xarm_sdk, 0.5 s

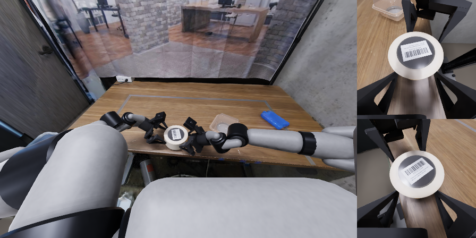R 376 23 45, 34 68 -65, 88 -47 -3, 83. L 406 122 46, -8 -76 -64, -100 9 2, 82. Base. Camera 66 59 509, 70 0 -71, 0 -100 0
right.set_servo_cartesian([376.0, 22.9, 45.0, -177.5, -49.7, 59.9])
right.set_gripper_position(780)
left.set_servo_cartesian([405.8, 121.8, 46.1, 178.4, -50.1, -94.0])
left.set_gripper_position(777)
base.move(0.0, 0.0, 0.0)

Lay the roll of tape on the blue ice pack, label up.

right.set_servo_cartesian([380.6, 24.5, 111.8, -178.2, -50.3, 60.2])
right.set_gripper_position(738)
left.set_servo_cartesian([410.5, 123.5, 114.6, 179.6, -49.7, -94.8])
left.set_gripper_position(737)
base.move(0.1, 0.0, 0.0)
